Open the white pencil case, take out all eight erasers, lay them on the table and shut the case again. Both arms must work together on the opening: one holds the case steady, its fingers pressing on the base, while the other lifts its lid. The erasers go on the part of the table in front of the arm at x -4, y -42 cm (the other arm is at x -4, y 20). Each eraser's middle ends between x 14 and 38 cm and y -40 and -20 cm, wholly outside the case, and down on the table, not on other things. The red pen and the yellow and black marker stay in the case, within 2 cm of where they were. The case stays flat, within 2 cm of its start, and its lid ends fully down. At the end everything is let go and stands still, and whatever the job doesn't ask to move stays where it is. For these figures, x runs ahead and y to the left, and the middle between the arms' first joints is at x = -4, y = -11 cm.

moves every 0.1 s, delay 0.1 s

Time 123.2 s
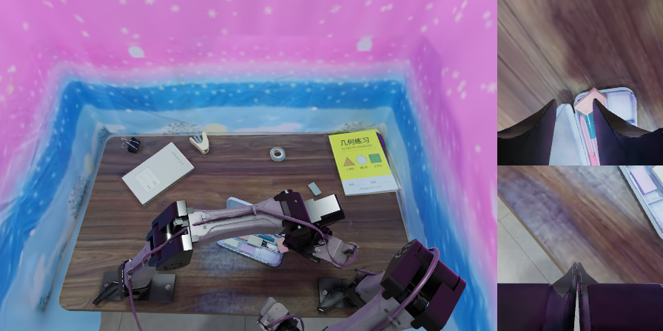C561 R508709255435542563568497573000 L537703295533593484440508420037

R498500493499497498500 L485510495508541505500
R498499494 L484513500507536505500
R498499495 L481517502506532506500
R498499495 L475521503506530508500
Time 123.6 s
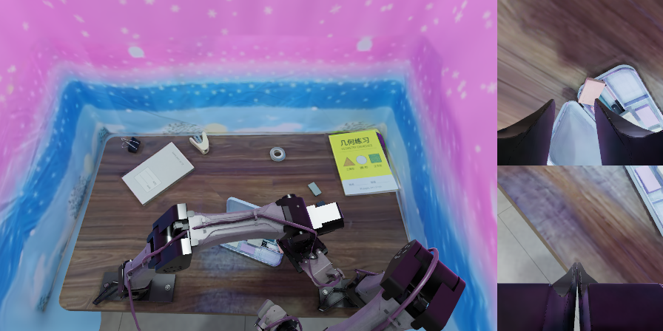C561 R508709254434543562567495574000 L533704294522596481414510450040

R498499495 L480523503504523508500
R497498496 L485523503502517508500
R498498497 L489518501501510506500
L490517500500506506500
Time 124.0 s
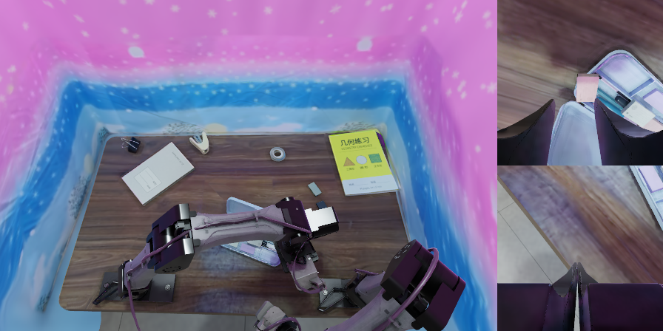C561 R507709253434544561566495575000 L530707295515597482405509470040

L488517499499503507500
L489516499498502506500
L490516498498502506500
L489516498498502506500
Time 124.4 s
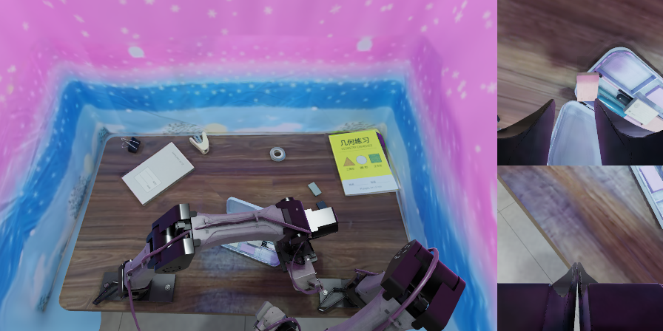C561 R507709253434544561566495575000 L529708295514598482404509473040

L492513499498501505500
L494511500498500504500
L497509500498500503500
L498508499
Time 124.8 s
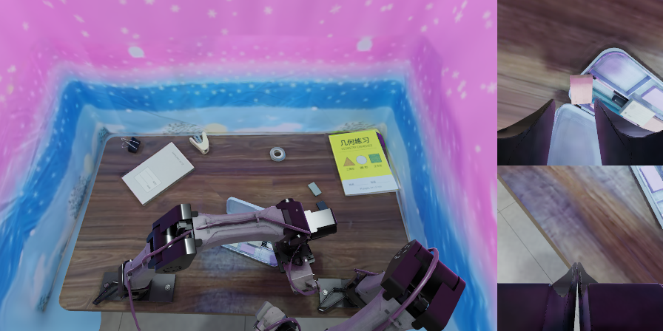C561 R507709253434544561566495575000 L528710295511598482403506475040

L499505499
hold
hold
hold
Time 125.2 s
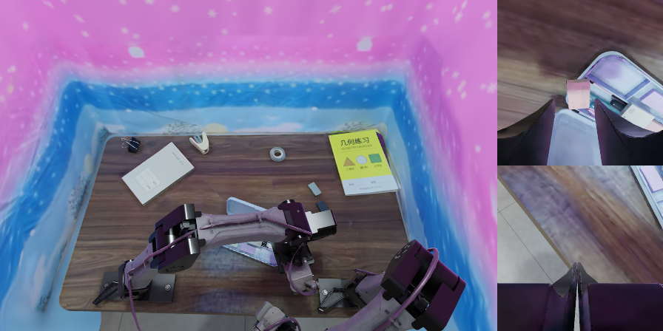C561 R507709253434544561566495575000 L528711294509598481403504475040

hold
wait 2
L499503504500498501500
L498505508500496501500
L498509507500496502500
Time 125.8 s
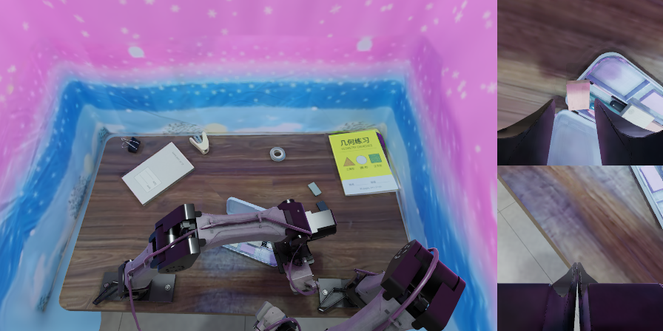C561 R507709253434544561566495575000 L527712295509598480403504475040

L499511504500497503500
L499513501500498503500
L500513500500498503500
L500510500
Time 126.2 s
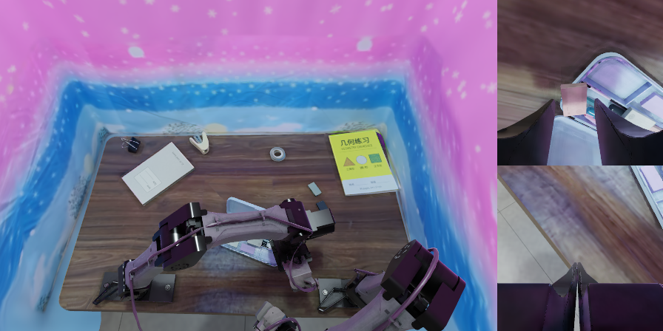C561 R507709253434544561566495575000 L526716296505598480404500473040

L500509500500498502500
L501505500
L502503501
L503500501
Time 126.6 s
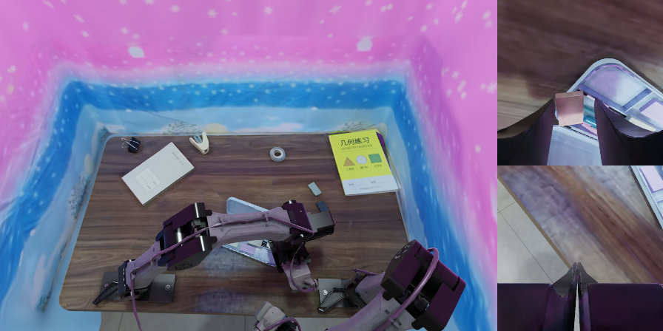C561 R507709253434544561566495575000 L525719296503598479404497473040

L503499501
L503499501
L503499501
L503499501
L503499501
L503499501
L503499501
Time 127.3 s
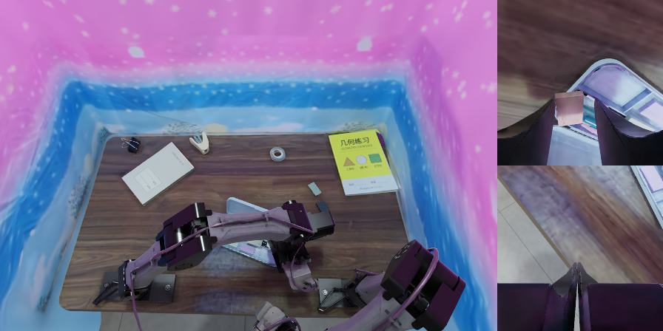C561 R507709253434544561566495575000 L525719296503598479404497472040

L503499501
L503499501
L503499501
L502499501
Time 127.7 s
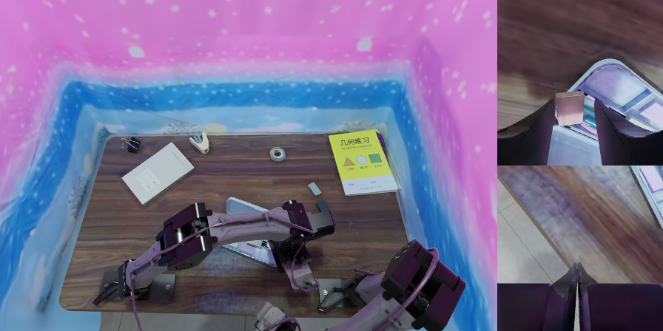C561 R507709253434544561566495575000 L525719296503598479404497471040

hold
hold
hold
L501499500500501499476
L501499500500501499476
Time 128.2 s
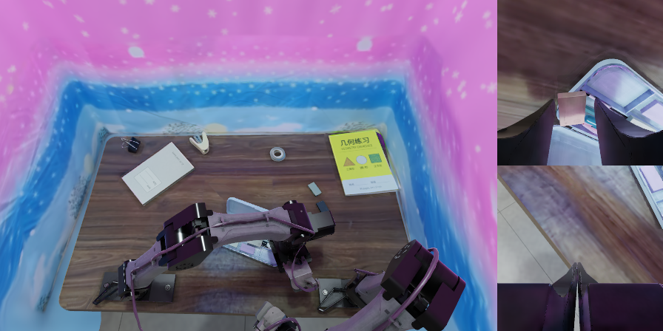C561 R507709253434544561566495575000 L526719296503598479404497471035

L500499500500501500486
L499499499500501500490
L499499499500501500491
L499499500500500500491
L499493500500500499490
L499486500501500498490
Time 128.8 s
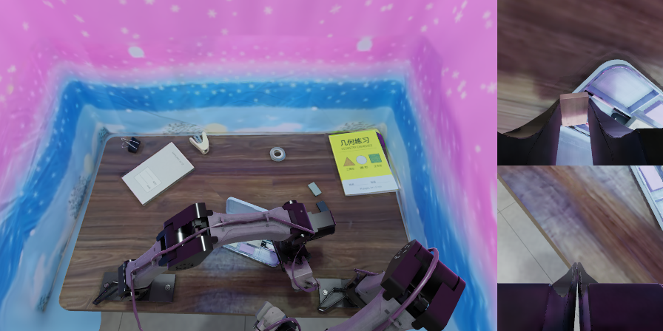C561 R507709253434544561566495575000 L526719296504598480404498471025

L501467500501499495490
L504448502502497491490
L515422507500488488490
L526403512499479485490
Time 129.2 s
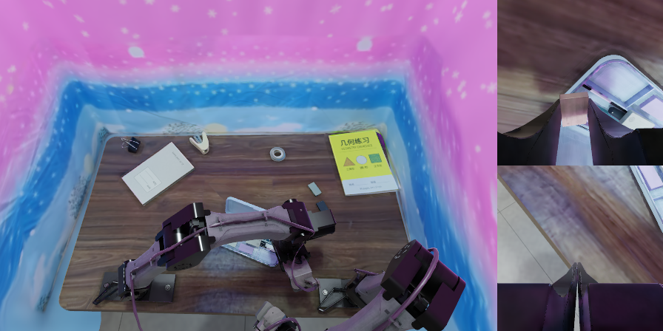C561 R507709253434544561566495575000 L526714296504598479404497471025

L534411517497468483490
L534434518494461485490
L531479517489457490490
L530510516486456493490
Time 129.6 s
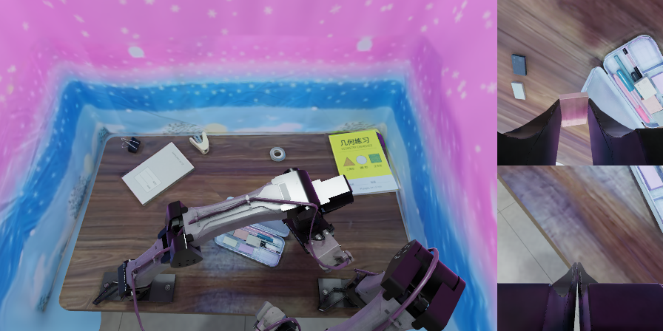C561 R507709253434544561566495575000 L538684302530594484417517446025

L529525516485455493490
L528527516485454492490
L523532515484454494490
L519535515484454495490
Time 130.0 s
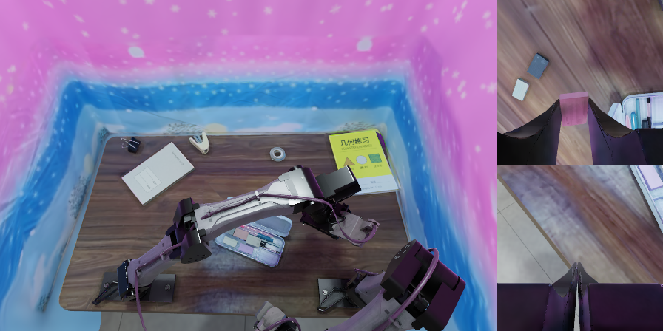C561 R507709253434544561566495575000 L551690308548587491449519416025

L521536518485453494490
L520542520485452495490
L518543520485454496490
L516542521486455496490
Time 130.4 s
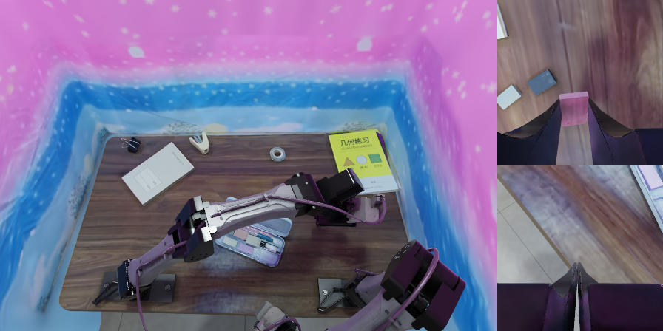C561 R507709253434544561566495575000 L563698312561579504491512401025

L511543517489464499490
L506544514491471501490
L503537510494481502490
L502526507497488501490
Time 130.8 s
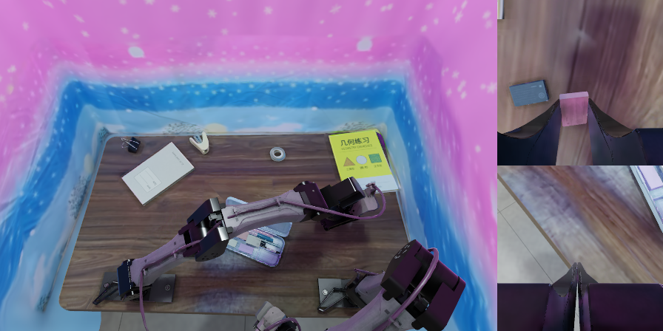C561 R507709253434544561566495575000 L567712316558580514522501402025

L502511506499492500490
L502503505500494499490
L501502505500495500490
L501502504501496500490
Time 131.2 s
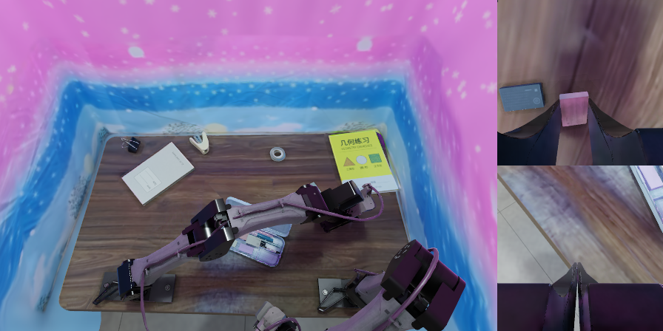C561 R507709253434544561566495575000 L567716316556581516527500404025

L502501504501497499490
L501501504501497500490
L501501503
L501501502
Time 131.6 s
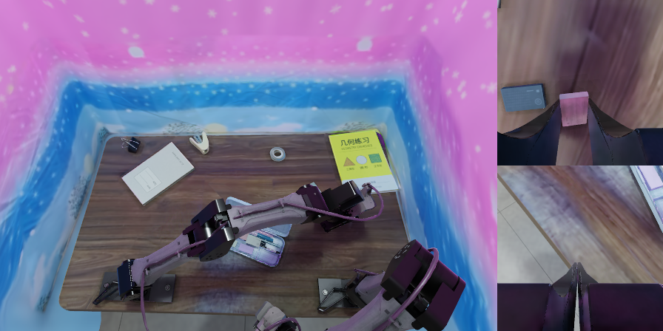C561 R507709253434544561566495575000 L567716317556581517529500404025

hold
hold
hold
hold
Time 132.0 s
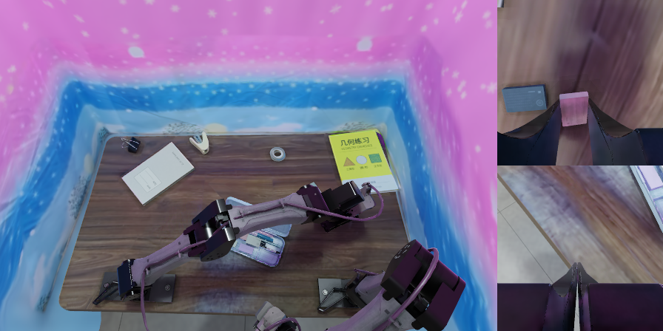C561 R507709253434544561566495575000 L567717317556581518530501405025

hold
hold
hold
L500500500499500500515
L500500500499500500514
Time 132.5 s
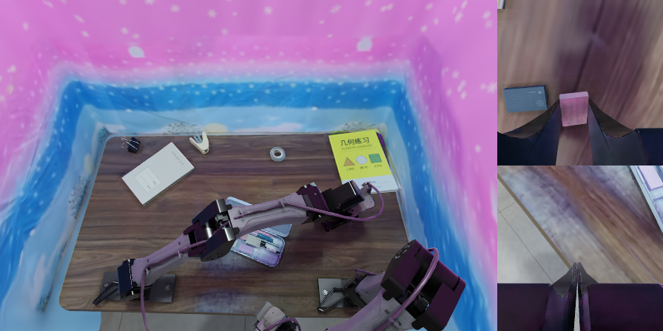C561 R507709253434544561566495575000 L568716317556581518530501405027

L500500499499500500511
hold
L499502499
hold
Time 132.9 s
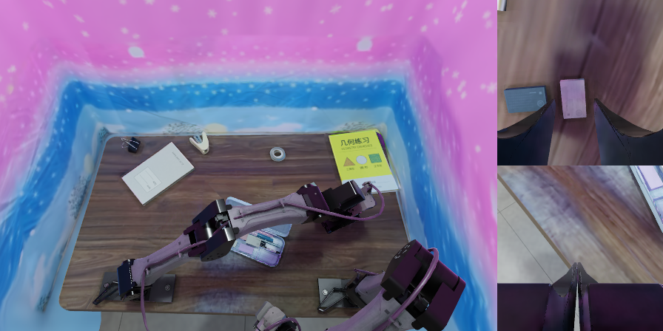C561 R507709253434544561566495575000 L568716317556581519531501405039

L500493500500500499500
L501484501501500497500
L491469497502504497500
L481454492502507498500
L459439483503515500500
L444425476504523500500
L433422472505529501500
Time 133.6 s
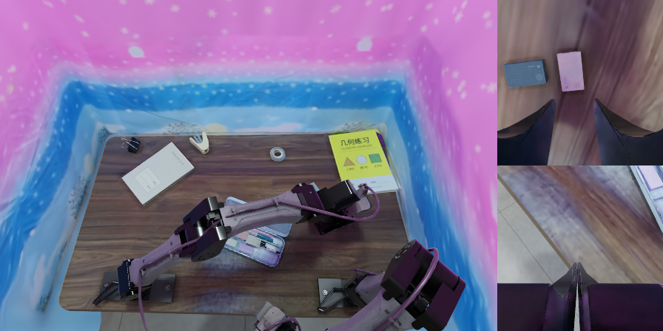C561 R507709253434544561566495575000 L559710314553584514525501403039

L431427470505532502500
L426450470504534504500
L424470471504535504500
L426506477504532504500
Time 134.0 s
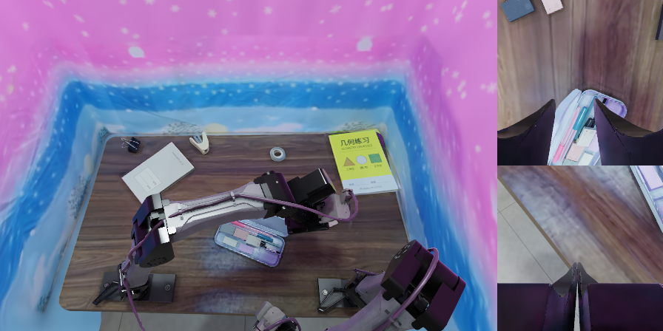C561 R507709253434544561566495575000 L535690305550587501497503400039

L430531483503528503500
L441551489502523502500
L448558492502519502500
L466546493500514502500
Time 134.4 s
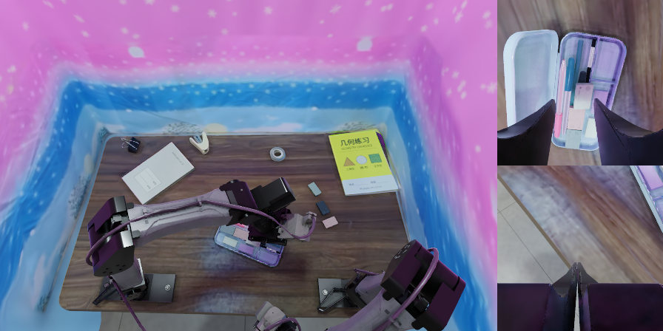C561 R507709253434544561566495575000 L513702302543590491474503404039

L480531493499510502500
L495511496500507498500
L496506496499505499500
L494506496499504500500
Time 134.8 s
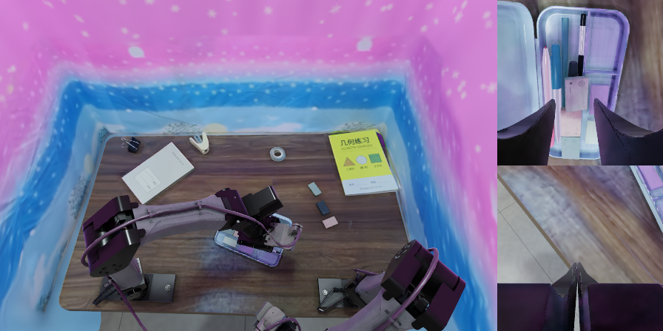C561 R507709253434544561566495575000 L507711301540591488467503406039

L494505496499504500500
L494505496499503500500
L494505496499503500500
L496504497
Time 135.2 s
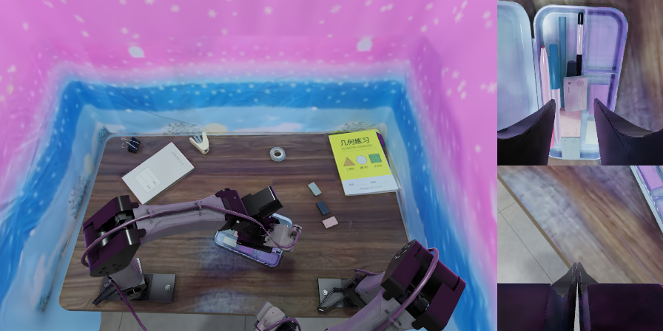C561 R507709253434544561566495575000 L506711301539591487465502406039

L498500498
hold
L500498500
L501497500
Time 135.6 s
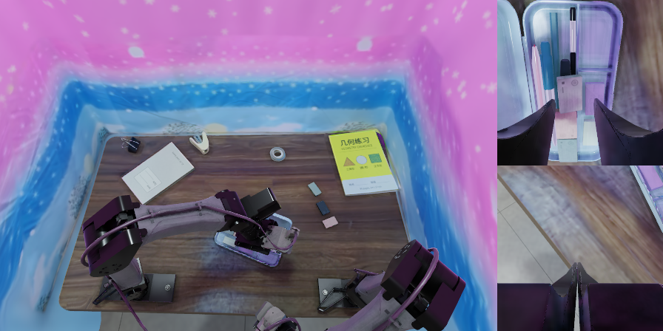C561 R507709253434544561566495575000 L505713300539591486463501407039

L501497500
L500497500
L501497500
L501497500
L501497500
hold
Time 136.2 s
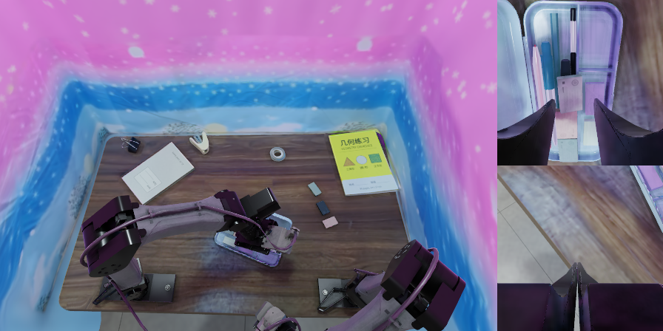C561 R507709253434544561566495575000 L505712300539591486463502407039

hold
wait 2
L501504502
L501509503499499501500
L500513503499499503500
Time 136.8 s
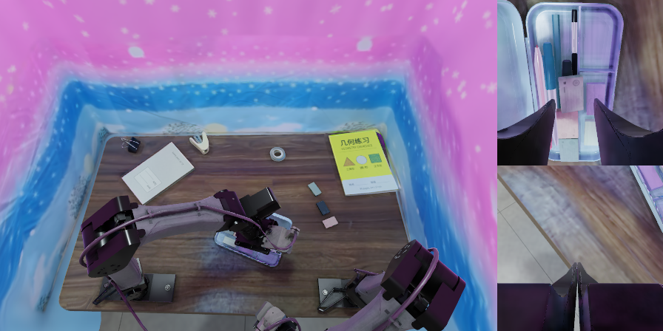C561 R507709253434544561566495575000 L506712300540590486463502407039

L498517501498499504500
L497519501497499505500
L496520500497499506500
L495517500497499505500
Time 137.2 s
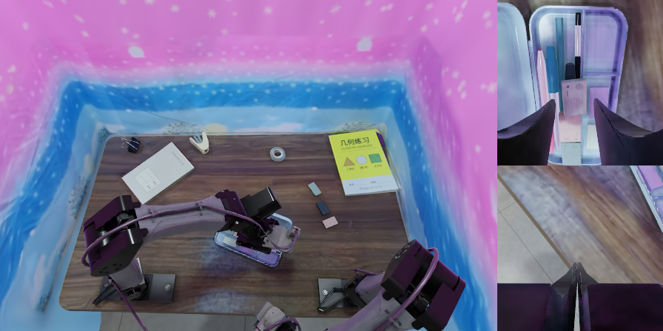C561 R507709253434544561566495575000 L507713301540591486463502407039

L496514500498500504500
L497512500498500504500
L497512500498500504500
L497512500498499504500
L497511500498499503500
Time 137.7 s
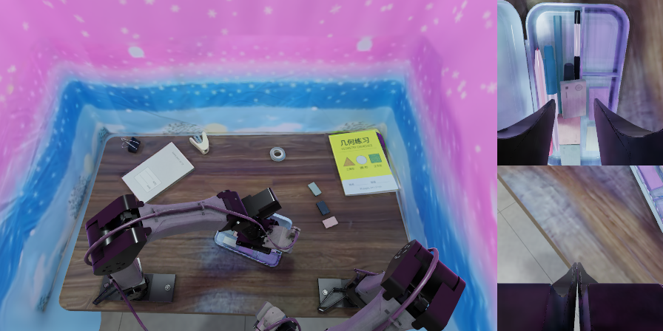C561 R507709253434544561566495575000 L506715301539591486464501407039

L498509500
L499505500
L499503499
hold
